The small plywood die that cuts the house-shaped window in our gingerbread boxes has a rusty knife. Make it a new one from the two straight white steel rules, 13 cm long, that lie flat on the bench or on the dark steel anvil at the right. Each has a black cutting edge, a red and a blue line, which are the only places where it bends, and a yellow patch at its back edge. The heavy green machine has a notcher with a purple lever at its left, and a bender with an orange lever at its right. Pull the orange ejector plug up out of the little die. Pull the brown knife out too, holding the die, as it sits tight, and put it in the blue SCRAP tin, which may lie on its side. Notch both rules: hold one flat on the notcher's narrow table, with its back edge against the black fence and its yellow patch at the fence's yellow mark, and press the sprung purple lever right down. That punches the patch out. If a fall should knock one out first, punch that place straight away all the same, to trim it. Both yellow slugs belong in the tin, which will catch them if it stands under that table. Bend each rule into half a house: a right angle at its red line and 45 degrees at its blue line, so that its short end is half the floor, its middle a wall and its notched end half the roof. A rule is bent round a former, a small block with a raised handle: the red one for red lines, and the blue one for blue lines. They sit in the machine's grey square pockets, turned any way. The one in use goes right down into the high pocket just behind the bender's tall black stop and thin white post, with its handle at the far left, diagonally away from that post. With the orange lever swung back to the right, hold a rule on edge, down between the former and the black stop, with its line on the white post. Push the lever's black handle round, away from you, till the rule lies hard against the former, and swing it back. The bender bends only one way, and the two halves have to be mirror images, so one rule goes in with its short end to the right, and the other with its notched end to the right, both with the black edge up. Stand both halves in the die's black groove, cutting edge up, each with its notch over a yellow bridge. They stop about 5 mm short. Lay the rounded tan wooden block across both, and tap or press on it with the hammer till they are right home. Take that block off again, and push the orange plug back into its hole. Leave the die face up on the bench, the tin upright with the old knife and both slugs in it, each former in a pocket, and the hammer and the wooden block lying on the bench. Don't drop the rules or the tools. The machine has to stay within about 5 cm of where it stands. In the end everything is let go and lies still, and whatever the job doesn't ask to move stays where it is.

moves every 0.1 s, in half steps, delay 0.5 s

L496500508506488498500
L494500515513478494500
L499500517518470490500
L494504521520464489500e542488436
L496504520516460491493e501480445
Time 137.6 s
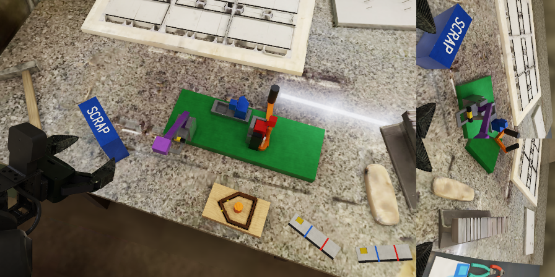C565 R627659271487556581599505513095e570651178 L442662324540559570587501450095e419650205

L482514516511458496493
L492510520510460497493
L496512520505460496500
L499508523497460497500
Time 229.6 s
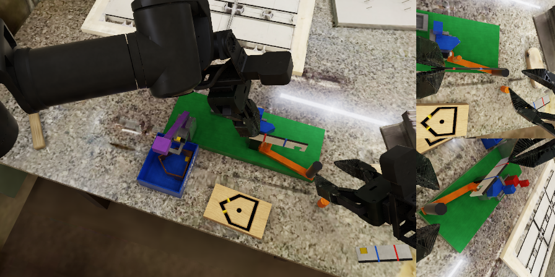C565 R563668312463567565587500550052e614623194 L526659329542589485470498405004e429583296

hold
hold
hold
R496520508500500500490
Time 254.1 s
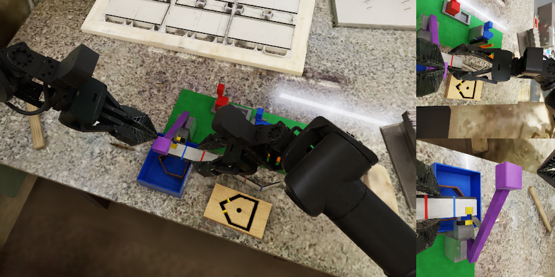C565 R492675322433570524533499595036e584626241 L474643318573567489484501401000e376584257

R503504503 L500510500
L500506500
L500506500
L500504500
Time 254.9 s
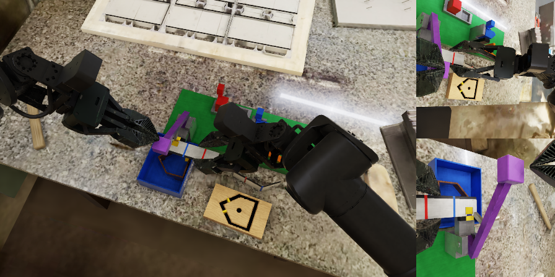C565 R493675324433570524533499594036e583626241 L474645318573567489484501401000e377584257

L498504501
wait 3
L498514492
L496526487
L489538474
L487546466
L484550465
L486550469
L488542477
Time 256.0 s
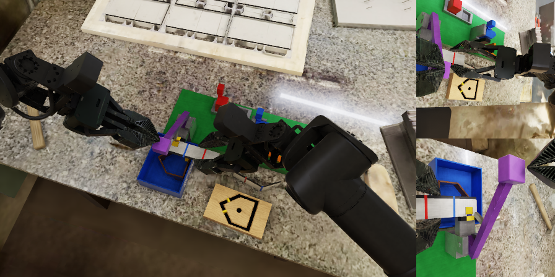C565 R493676324433570524533499594036e583626241 L474647317574567489484501401000e377585257

L490536482
L491532486
L491532486
L489538487
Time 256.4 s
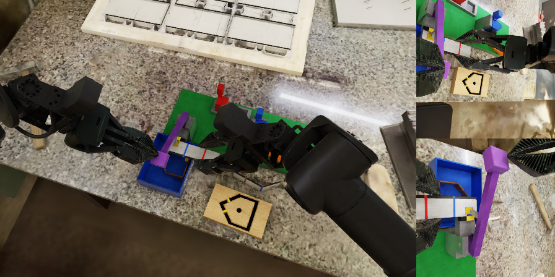C565 R493676324433570524533499594036e583626241 L473655312574567489484501401000e375585254

L488538489
L492520496
L493512498
L499482509
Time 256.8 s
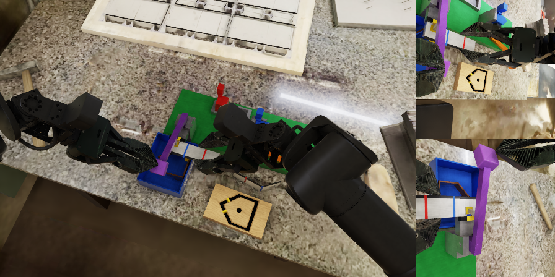C565 R493676324433570524533499594036e583626241 L472660309574566489484502401000e375585253

L502460518
L509438533
L512430542
L513434546
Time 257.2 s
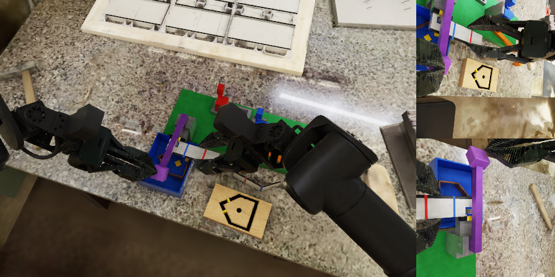C565 R493676324433570524533499594036e583626241 L471665307574567488484501401000e375585253

L514438548
L507448534
L502454518
L500474506
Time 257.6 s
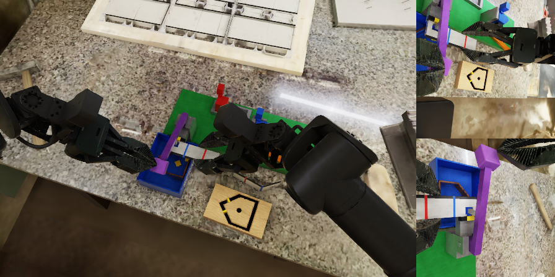C565 R493676324433570524533499594036e583626241 L472657310573567487484499401000e375585254

L503488503
L501496497
L501496497
hold
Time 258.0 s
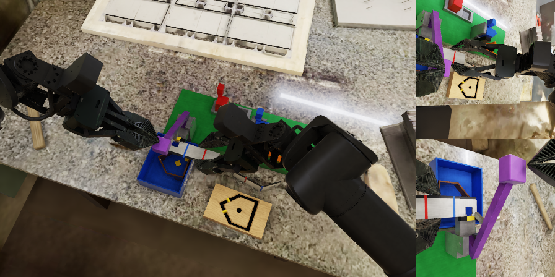C565 R493676324433570524533499594036e583626241 L474646317573567488485500401000e377584257

hold
hold
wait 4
R501490485 L511496494511498501514
R502480468 L523492488523498501508
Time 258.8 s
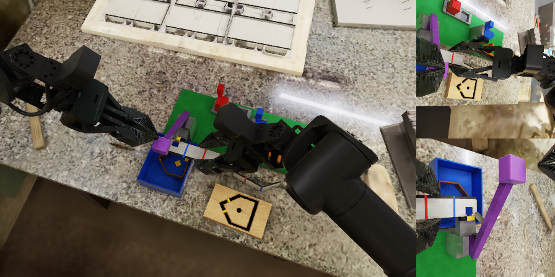C565 R493676324433570524533499594036e584626241 L474644318573567489485500401000e376584257

R517472455 L540488474538498500513
R526472445 L551484469549496501508
R560462464492498502490 L558490458549496503507
R580452480485496505490 L560498457549496503500
R608438501482498504490 L559508462549498503506
R616428508483498506490 L555516463549498503505
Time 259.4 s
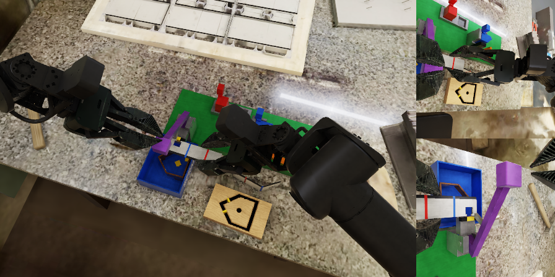C565 R494672321434570526534498594036e586626240 L477642317573568499487513402007e375583254

R610432508483498506490 L556524465547496503508
R601440505482498504490 L561528461547498502506
R564462496484496503490 L563532461547500502508
R539478490490498503490 L562542459545498502506
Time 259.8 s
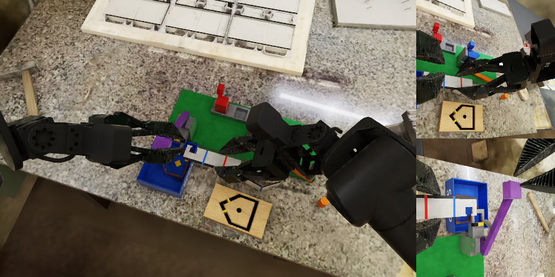C565 R507663315431570519532506595036e596622236 L488640313571564529491549413015e373581248

R497508472490496503490 L562546457540498502500
R474526464490496503490 L560552453537498503500e596636551
R471524469492496502490 L545550462528500503500e583608528
R481514481494496502490 L536550467520500504500
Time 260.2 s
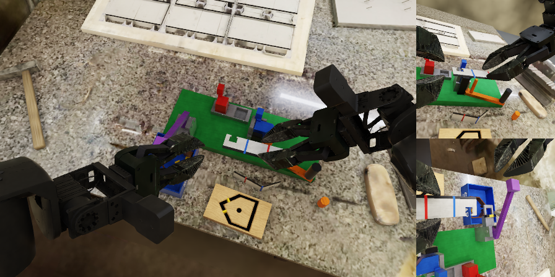C565 R530649317429569509530519593036e605611235 L500642311567546558493582443024e379591257

R490506489 L519530481511500503500
R492506490 L509514489
R492506490 L501504497
R492506490
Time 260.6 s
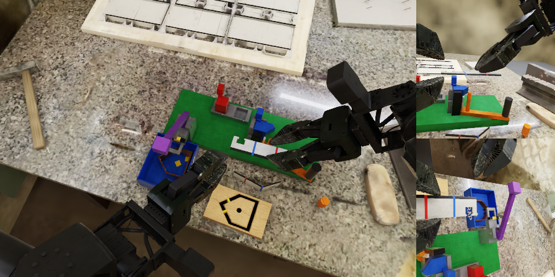C565 R529651313428569506529522593036e606610235 L509645307565528571494595468027e392610268

R492506490
R492506490
R494504494
R496502495
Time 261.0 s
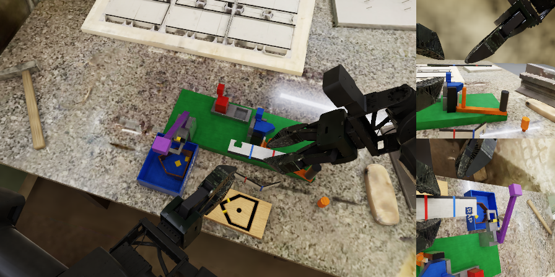C565 R528651313428569506529523593036e606610235 L512650304565523572493597475027e399618270

hold
hold
hold
L504502518500500500494
L507504535502500499494
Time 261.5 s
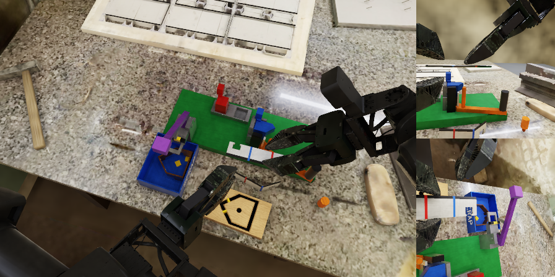C565 R528652312427569504528524593036e605610235 L513650304565523572493597475027e399618270

L506502551504498499494
L507502553
L504498532
L499496515e497506490
L499498503502500499479e497508490
L496504501500498500479
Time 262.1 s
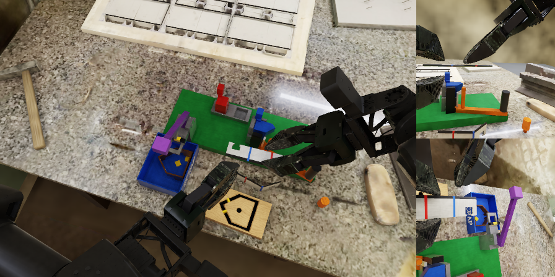C565 R527652311427568504528524593036e605610235 L514651308565523572493597475023e399618270

L499500503500500500486
hold
hold
hold
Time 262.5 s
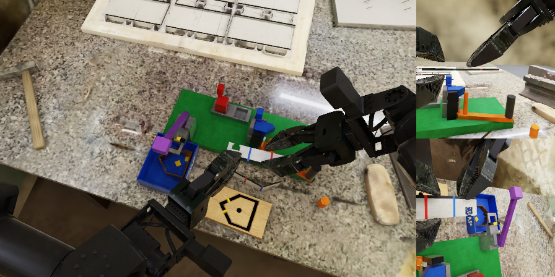C565 R527652311427568504528524593036e605610235 L515651313565522573494597477018e399617270

hold
hold
hold
hold
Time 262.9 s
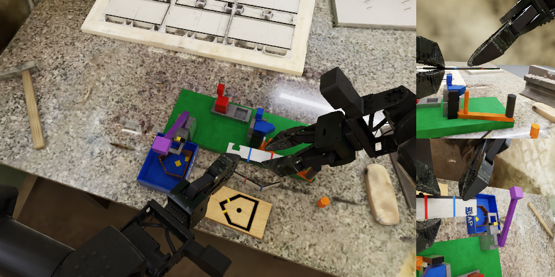C565 R527652311427568504528524593036e605611235 L515652313565522573494597477004e398618270

R500500500500500500518
R500500500500500500518
R500500500500500500516
R501500502500502500508
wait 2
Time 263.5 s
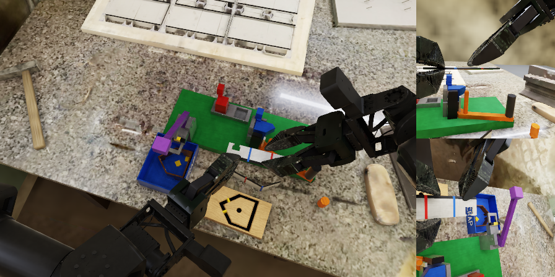C565 R527652311427568504528524593036e605611235 L515652313565522573494597476004e398618270

hold
hold
hold
hold
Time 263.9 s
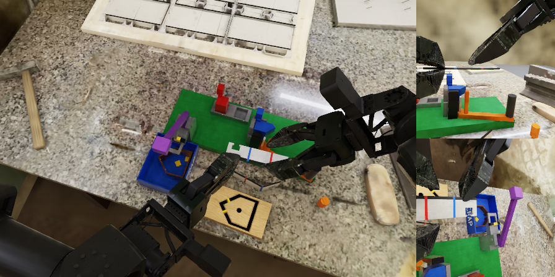C565 R527652311427568504528524593052e606610235 L515652313565522573494597476004e398618270

R518482498
R537464498
R549464501502504499500
R547476502504508499500
R554502493507520496500 L504502505490500503497
R563520488511534494500 L508506510481500506497
R575536480511542494500 L514500518467500509497
R582544475512546492500 L520500523456502512497
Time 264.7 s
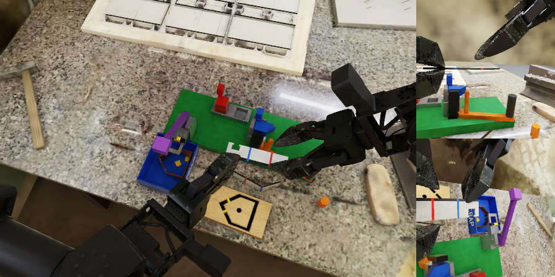C565 R531648311427568504528525593053e608609233 L515652313565522573494597476004e398618270

R578552481512548492500 L526486529455502510497e517484526
R570556483511548494500 L528482533455502510497e526488529
R554568493509544495500 L524492536453502511497
R547576502509542495500 L526490540454500513497
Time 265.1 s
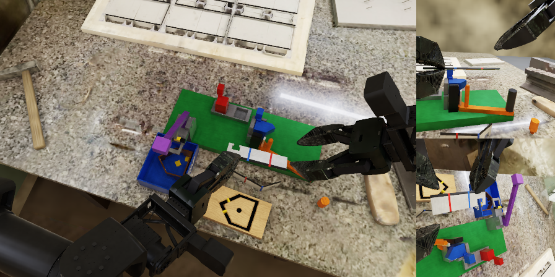C565 R543648311431569522545517587053e613610222 L515655314564533570489593465004e399616271

R525566506508532498500 L526492540454500513497
R516554505504526501500 L527492537454500513497
R506528504503514501500 L523496539452500514497
R497510499 L524496536450502514497
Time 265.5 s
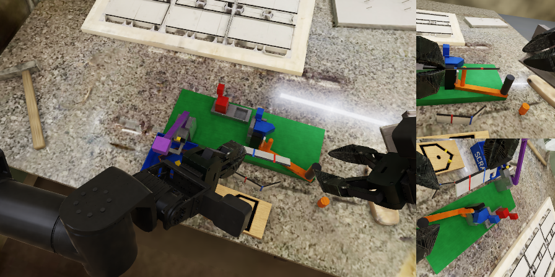C565 R558656310448569551573505568053e616617203 L519657317559563550479573435004e403613277

L522500535454500513497
L521502533458500514497
L515506520464502512497
L513502519473500509497
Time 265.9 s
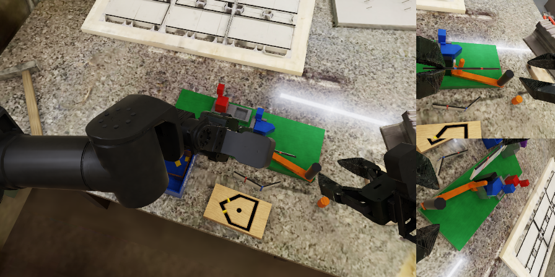C565 R565668312463567564587500550053e612625195 L523659323551583523471542414004e414608286

L505504509487500504497
L504502501
L502502493
L501502496
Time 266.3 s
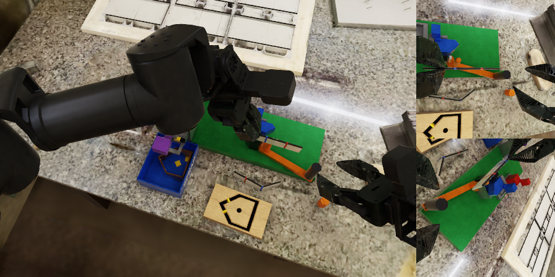C565 R565668311463567564587501549053e611626194 L527659328543590494468509406004e427602293

L501502496
L500502494
L502502493
L502502493
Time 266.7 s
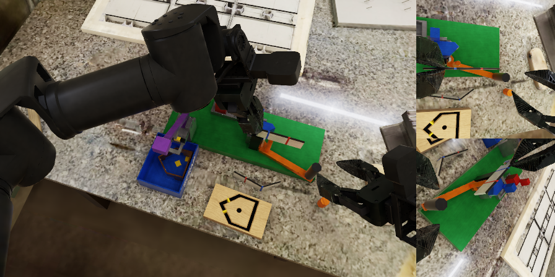C565 R564668312463567565587500549053e611627194 L528659330541590487468501405004e433600295

L502502493
L502502493
L502502493
L501502496
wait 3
R489510493
R478522484
R474532485500500500491
R477536493498498501491
R481538506498498501489
R483540514498500501494
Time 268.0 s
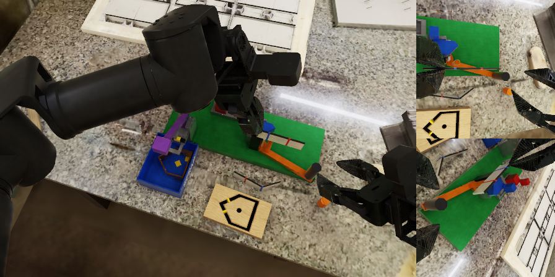C565 R564668312463567565587500549053e611627194 L528659330541590486468500405004e433599295

R489522510
R492508502
R498500501500498500460
R497502499500498500460
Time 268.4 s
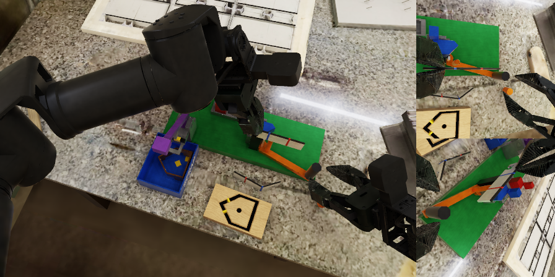C565 R561674311464566565587499549046e609629192 L528659330541590486467500405004e433599295

R497502499498500501468
R497504497498500501479
R497502497498500501479
R497502497498498501479
